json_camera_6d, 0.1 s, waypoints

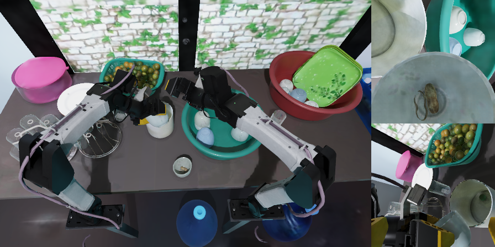R -22 -110 721, -68 -26 69, 64 26 73, 94. L -115 -28 801, 65 27 71, 75 -33 -57, 81. Camera 854, 0 -55 -84
{"right": {"position": [-0.022, -0.110, 0.721], "rotation": [0.368, -0.930, 0.005, 0.638, 0.257, 0.726], "gripper": 0.094}, "left": {"position": [-0.115, -0.028, 0.801], "rotation": [-0.078, -0.905, 0.418, 0.753, -0.328, -0.570], "gripper": 0.081}}

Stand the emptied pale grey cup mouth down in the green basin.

{"right": {"position": [-0.020, -0.106, 0.724], "rotation": [0.373, -0.928, -0.013, 0.654, 0.253, 0.713], "gripper": 0.094}, "left": {"position": [-0.110, -0.034, 0.797], "rotation": [-0.095, -0.871, 0.482, 0.719, -0.395, -0.572], "gripper": 0.041}}
